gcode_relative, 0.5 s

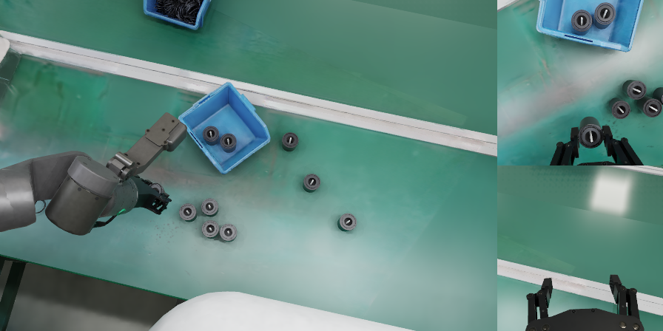R 460 -339 206, 77 19 -60, 26 -96 3, 72. L 256 237 94, 25 -11 -96, -40 -91 0, 30. Camera 126 45 903, 25 5 -97, 21 -98 0

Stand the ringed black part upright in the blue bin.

T2 G91 G1 X56.4 Y-36.6 Z14.1 A0.2 B0.0 C7.9 S24.0
